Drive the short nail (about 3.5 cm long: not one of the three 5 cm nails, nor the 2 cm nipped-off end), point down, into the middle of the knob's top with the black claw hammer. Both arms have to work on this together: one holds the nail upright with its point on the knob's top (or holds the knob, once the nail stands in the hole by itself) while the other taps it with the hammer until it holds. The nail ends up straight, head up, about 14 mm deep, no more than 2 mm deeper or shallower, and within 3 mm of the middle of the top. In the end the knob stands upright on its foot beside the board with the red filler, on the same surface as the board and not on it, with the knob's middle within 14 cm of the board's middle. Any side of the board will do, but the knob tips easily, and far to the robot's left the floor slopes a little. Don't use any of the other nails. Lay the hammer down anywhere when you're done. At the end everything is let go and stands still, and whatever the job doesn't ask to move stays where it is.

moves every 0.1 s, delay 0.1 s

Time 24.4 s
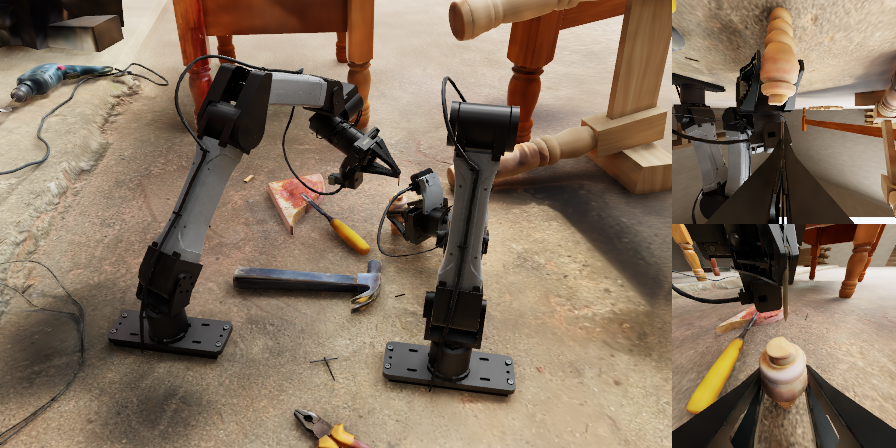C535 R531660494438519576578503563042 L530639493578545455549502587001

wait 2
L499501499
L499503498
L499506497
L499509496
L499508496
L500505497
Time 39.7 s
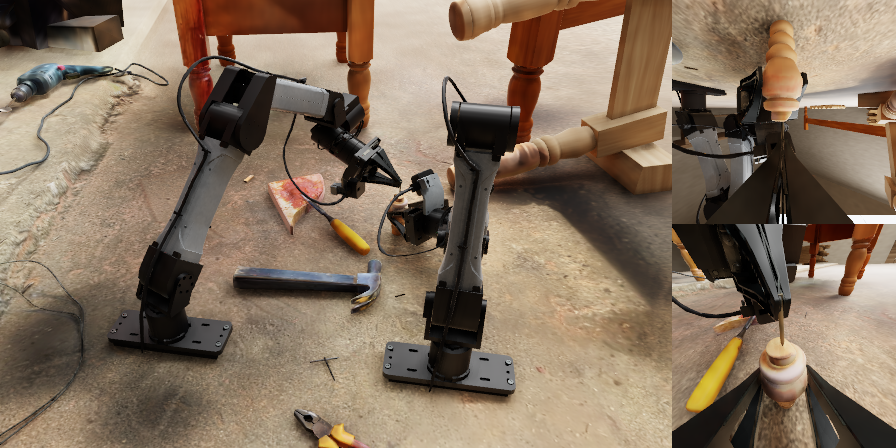C535 R531661494438520576578504562042 L531644492578543454550501586001

L497503498
L497502499
L496502500
L496502500
L496502500
L496502501
L495502501
L495503501
L495503501499499503499
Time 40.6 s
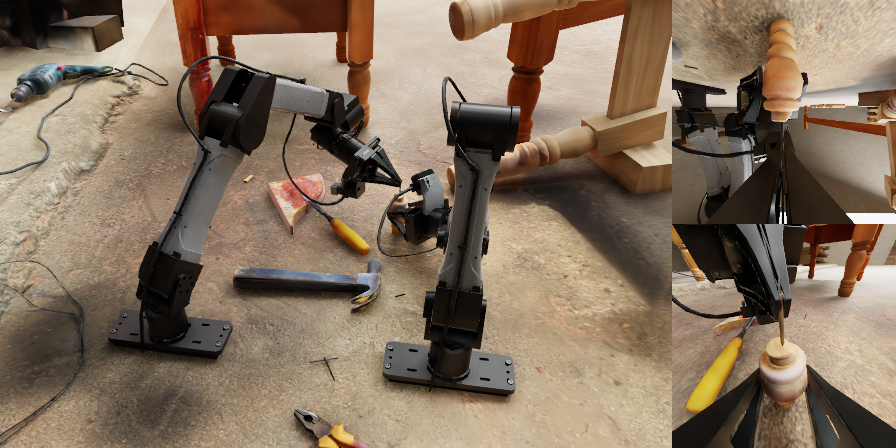C535 R531660494438520576578503562042 L530644492578542454550501586001

L495503501499499503499
L495503501499499503499
L495504501499499503499
L495504501499499503499
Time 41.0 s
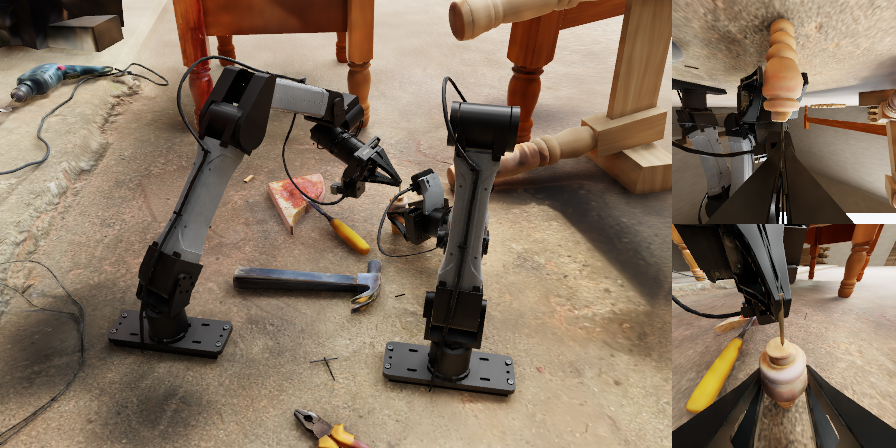C535 R531660494438519576578503563042 L530644492578542454551500586001

L495504501499499503499
L495504501499499503499
L495504501499499503499
L495504501499499503499
L496504501499499503499
L496504501499499503499
L496504501499499503499
L496504501499499503499
L496504501499499503499
L495503501499499503499
L495503501499498503499
L495502501499498503499
L495502501499498503499
L495502501499498503499
L495502500499498503499
L495502501499498503499
L495502501499499503499
L495502500499499503499
L495501501499498503499
L495501501499498503499
L495502501499498503499
L495502501499498503499
L495502501499498503499
L495501501499498503499
L495502501499498503499
L495502501499498503499
L495502501499498503499
L495502500499498503499
L496501500499498503499
L497500499499498503499
L498499499499499503499
L498498499499499503499
L498497499499499503499
L498496499499499503499
L498496499499499503499
L498497499499499503499
L498497499499499503499
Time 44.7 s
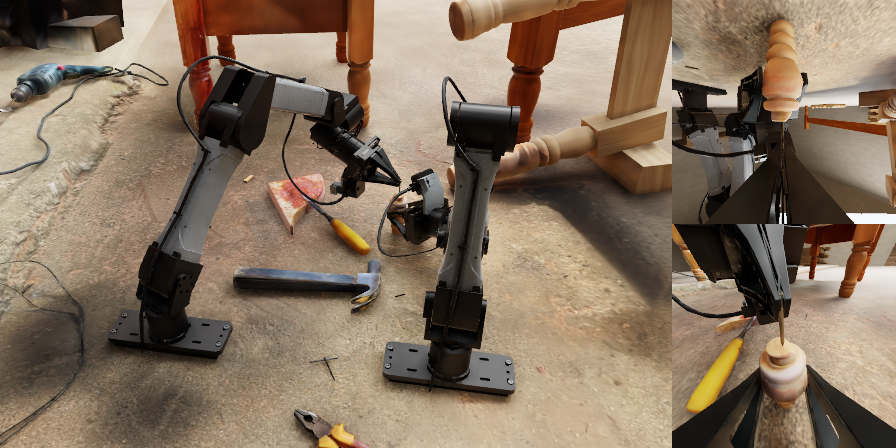C535 R531660494438519576578503563042 L530644492578542454551501586001

L498497499499499503499
L498497499499499502499
L498497499
L499497499
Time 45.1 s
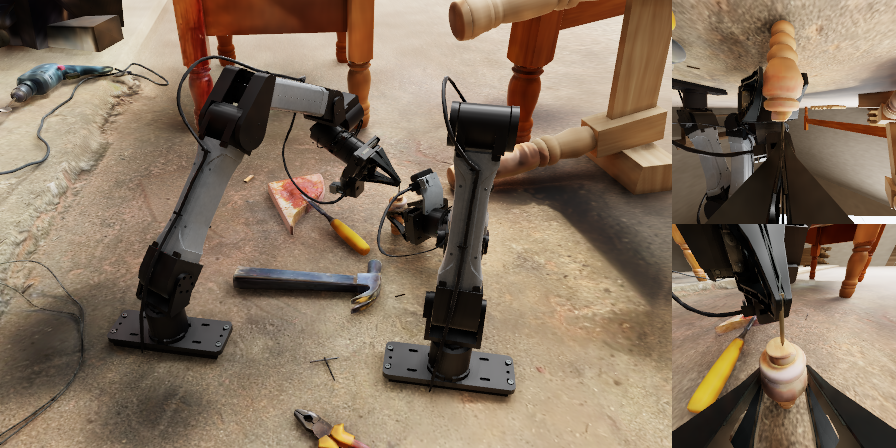C535 R531660494438519576578503563042 L530644492578543454550502586001

L499497499
L499497499
L499497499
L499497499
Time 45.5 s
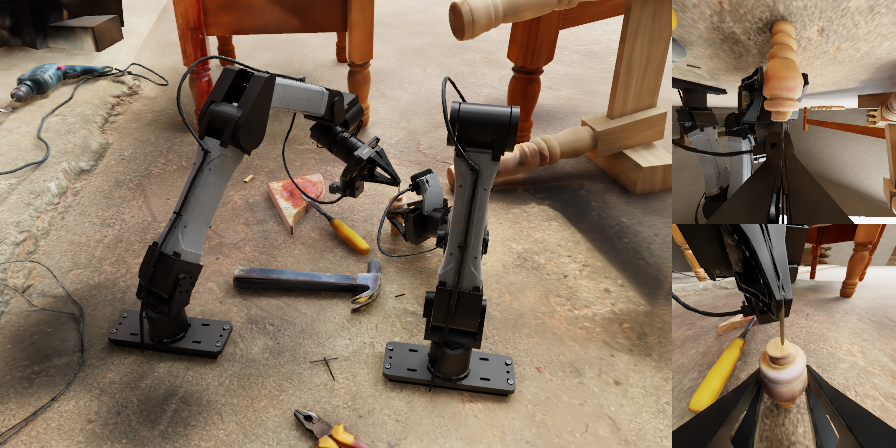C535 R531660494437519576577503563042 L530644492577543454550503587001

L499497499
L499498499
L499498499
L499498499
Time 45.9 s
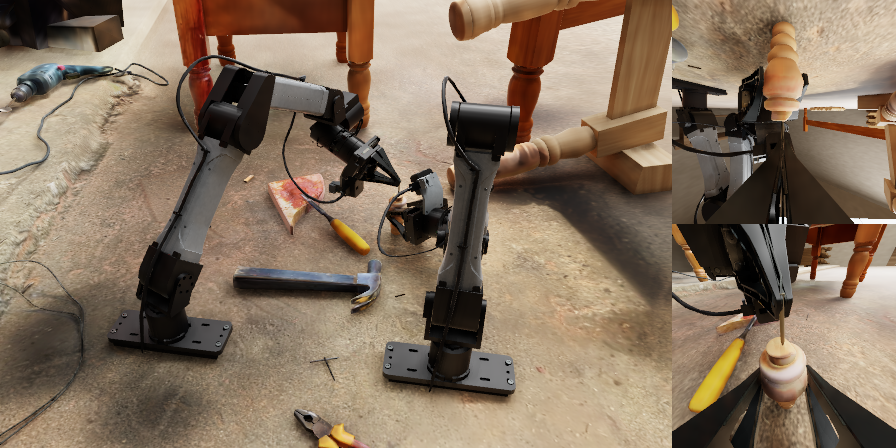C535 R531660494437519575577503564042 L530644492577544454550502587001

R502501501
R502501501
R502501501
R502501501
R502501501
R502501501 L500497500
R501501501 L500496499
L500495499
L500495499
R502501501 L500495499
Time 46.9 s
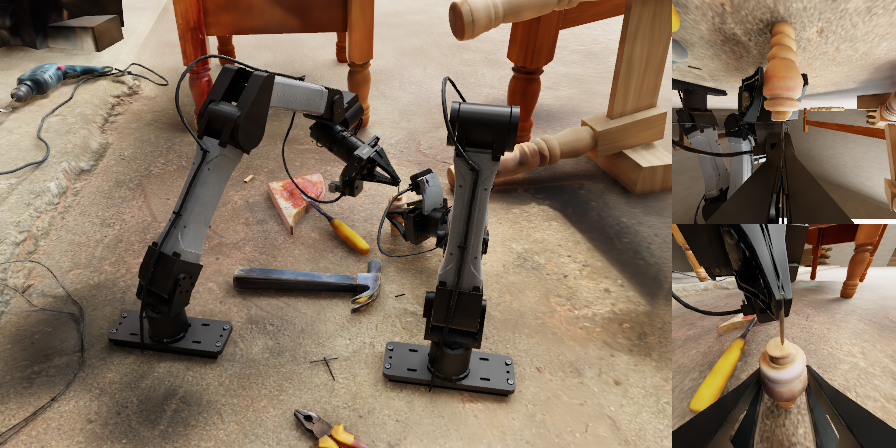C535 R531660494437519576577503563042 L530644492577545455550502587001

L500495500
L500495500
L501494500
L501495500
L501495500
L501495500
L500495500
R500502500 L500496500
R500503500 L500497500
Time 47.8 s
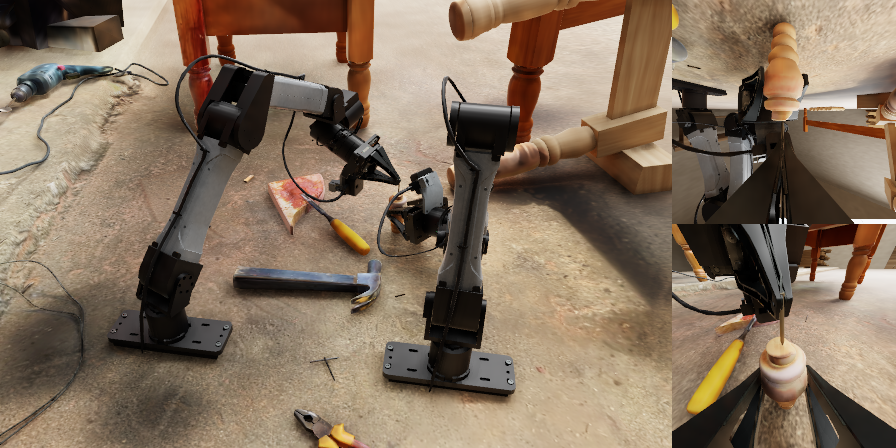C535 R531659495438518576578502563042 L530644492577546455549502587001

R500503499 L501496499
R500503499 L502496499
R500503499 L502496499
R499503499 L502496499
R499503499 L502496499
R500503499 L502499499
R500503499 L502501499
R500503499 L501504499
R500503499 L501506499
R500503499 L501508499
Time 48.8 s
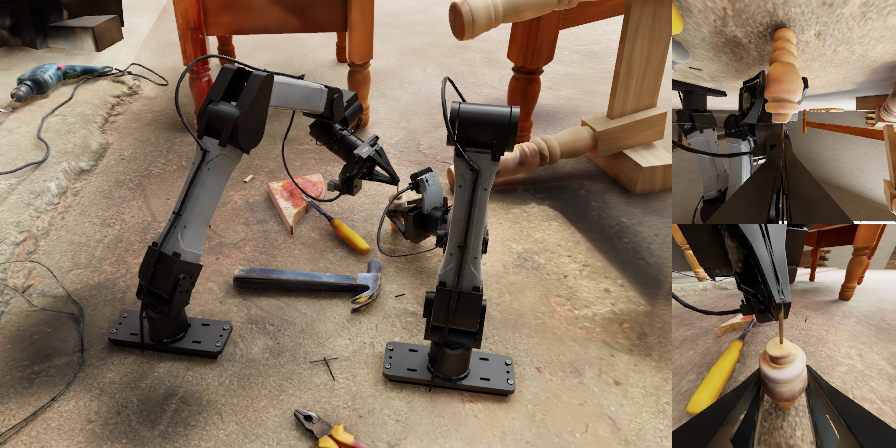C535 R531659495438518576578502563042 L529643492577546455549502587001

R500503499 L501509498
R500503499 L501510498
R500503499 L500511498
R500502499 L500510498
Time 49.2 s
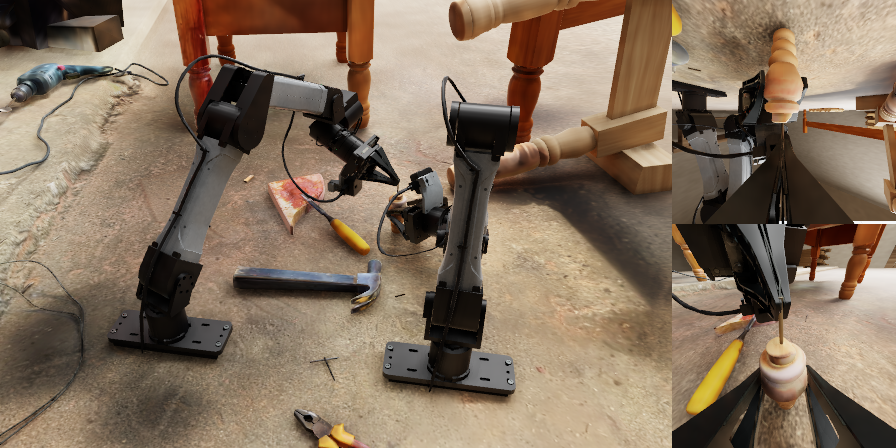C535 R531660495438519576578502563042 L529644493577546456549502587001

R499502499 L500510498
L500509498
L500509498
L500508498
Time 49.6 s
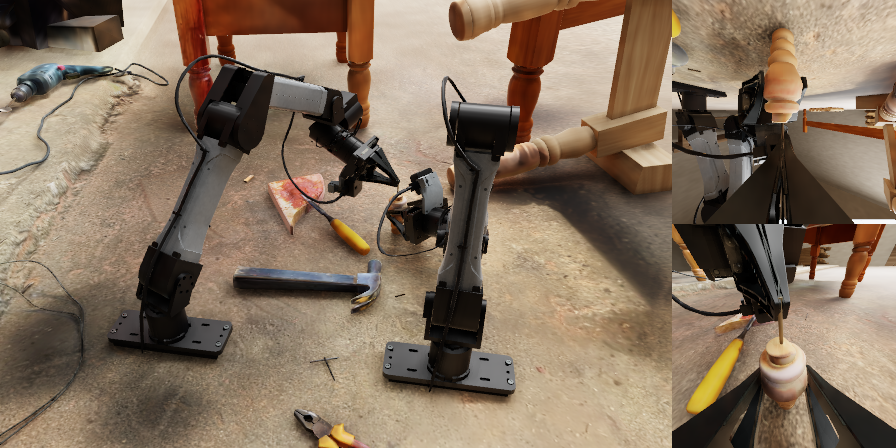C535 R531660494438519576578503563042 L529644493578545455549501587001

L500508498
L501507498
L500506498
L500505498
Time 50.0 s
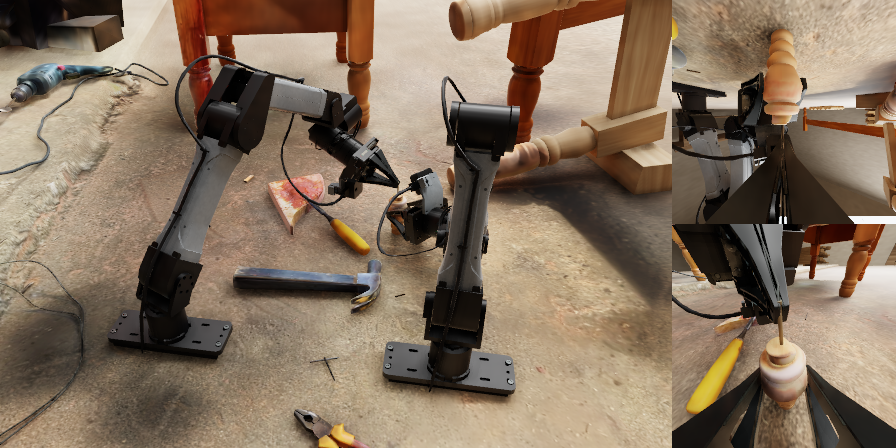C535 R531660494438520576578503563042 L529645493578544455550501587001

L500505498
L500504499
L500502499
L500502499
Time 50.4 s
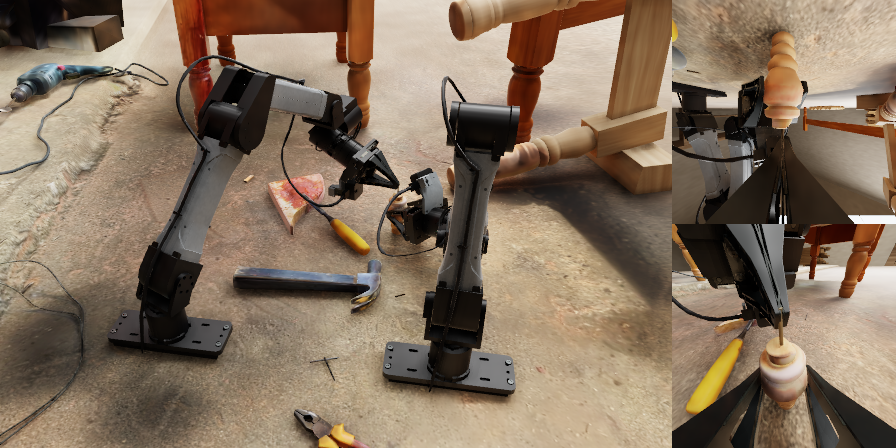C535 R531660495438519576578503563042 L530646493578544455550501587001

hold
hold
hold
L500501500500500501514
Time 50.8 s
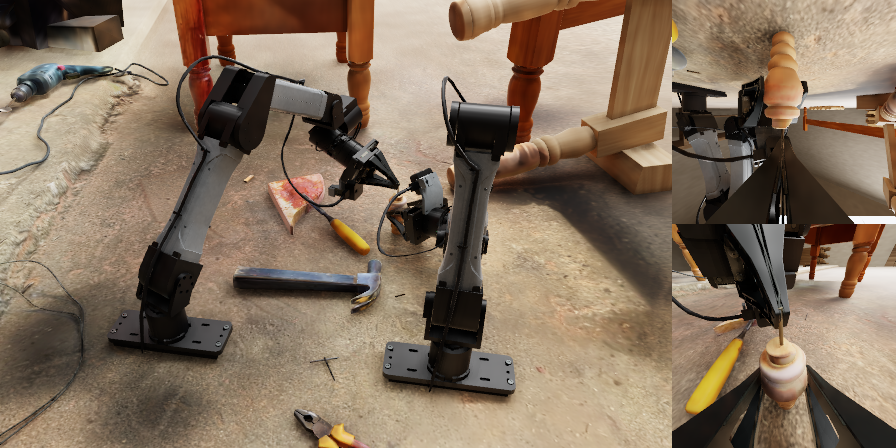C535 R531660495438519576578503563042 L529646492578544455550501587001

L500501500500500501512
L501501500500500501509
L501496498
R500502499 L502493498
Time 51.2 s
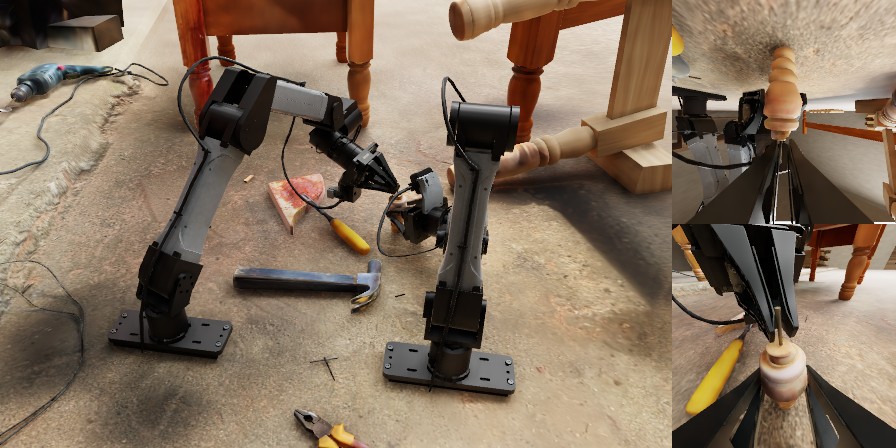C535 R531659495438518576578502563042 L529648493577546455549502587013

R500502499 L502493498
R500502499 L500493499500500498509
R500502500 L499493501500500498509
L498492501500500498506
L497492501
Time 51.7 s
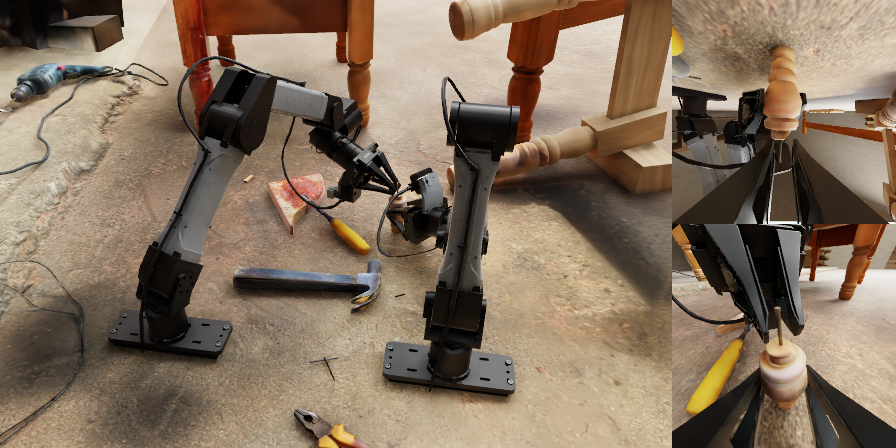C535 R531660494438518576578502563042 L529648493577546455549503587022

L497491502
L496491503
L494489505
L492488507
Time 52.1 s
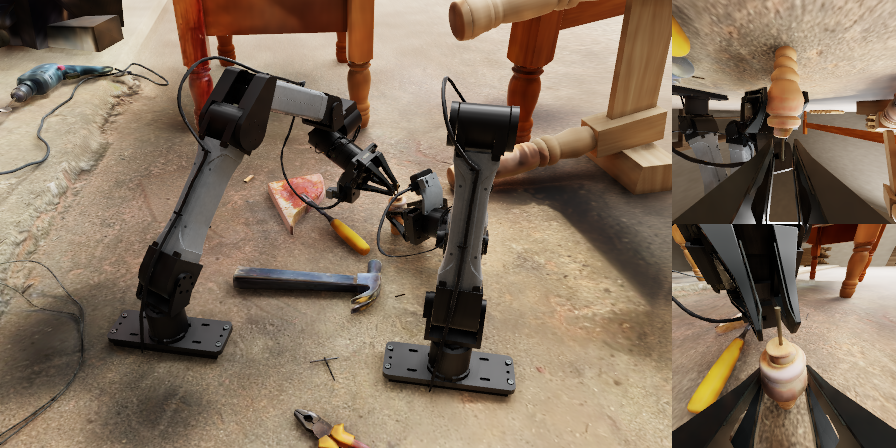C535 R531660494438519576578503563042 L528648492576546455549504587022

L477478512502501497507
L461470516503502497507
L464474502513511498500
L472484483522521499500
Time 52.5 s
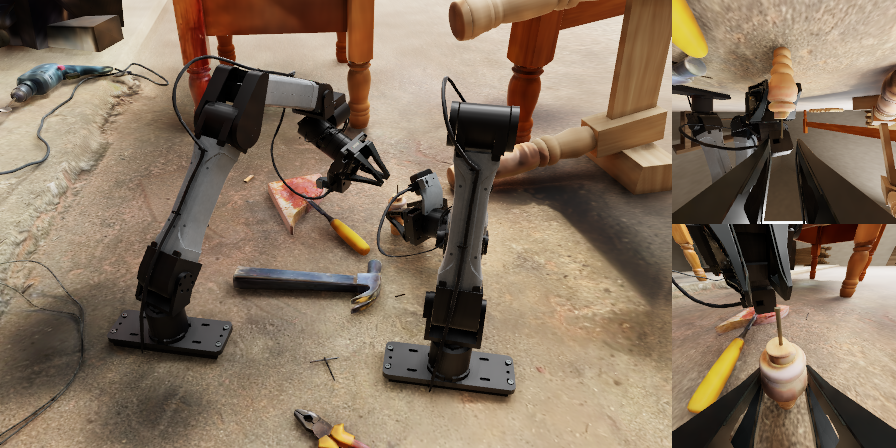C535 R531660494438519576578503563042 L519641498577547457550497587029

L486496460528530501500
L495497448533535500500
L497493445536538498500
L495488448538538496500
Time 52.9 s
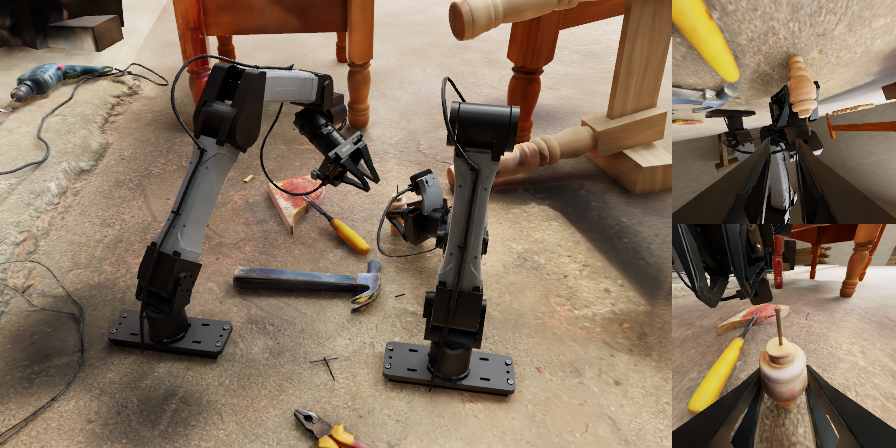C535 R531660494438519576578503563042 L517645485562561450574479564029

L493487456538538494500
L491491460537539494500
L490494465536540494500
L489496468535540494500
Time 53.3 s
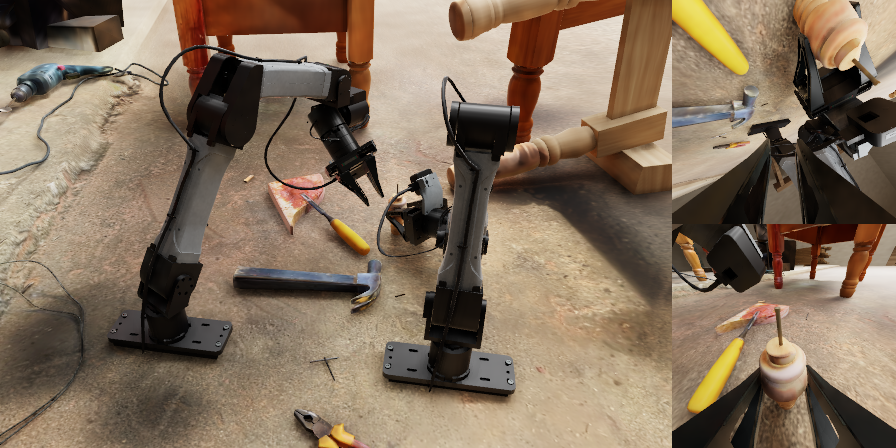C535 R531660494438519576578503563042 L515644469545575451589461522029

L487495473534541493506
L486494476533542493506
L485494481532543493510
L483495483531544493507
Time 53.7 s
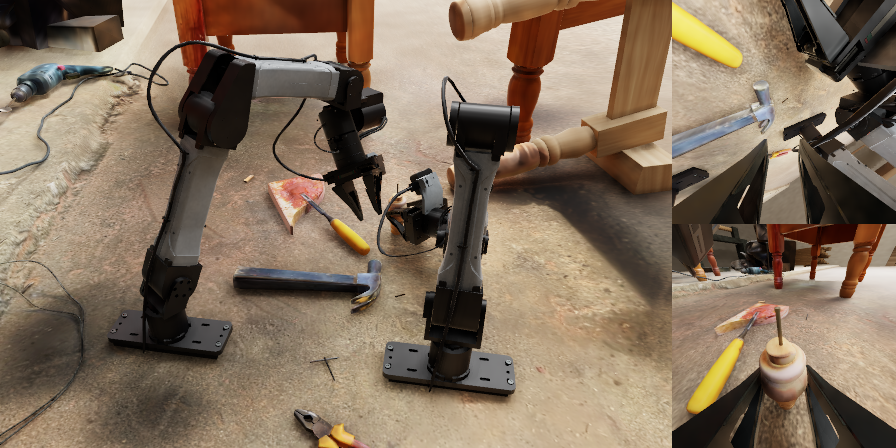C535 R531660494438519576578503563042 L511644459529586459587458473037

L481495487530545494511
L480494490529546494508
L480493493528547495511
L478494494527547496508
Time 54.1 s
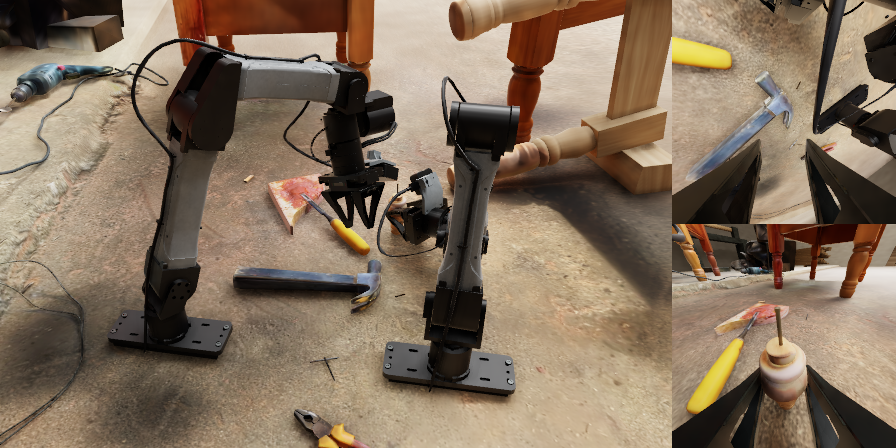C535 R531660494438519576578503563042 L505645453516594471563468430051

L479495496526548497511
L480495498525548499508
L484495500524549500511
L487496501523549501508
